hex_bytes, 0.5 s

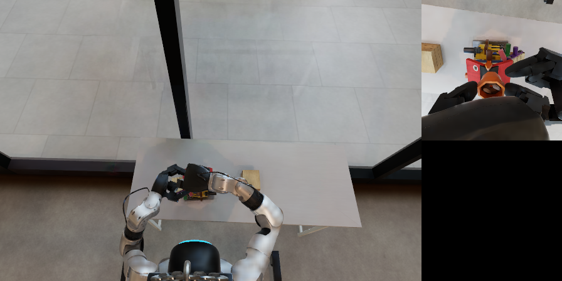R -39 839 263, -1 98 21, -100 1 -9, 37, tips -21 64 130, -23 108 124, -51 43 53. L -68 839 265, 100 1 9, -9 0 100, 51, tips 21 48 128, 19 104 127, 47 33 51. Camera 1110, 1 89 45, 100 -2 0

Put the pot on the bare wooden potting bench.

8008008008018037F9FFB8008008008008008008008008007EB7F18EA8017ED7AC6B5800800800800800800800800800
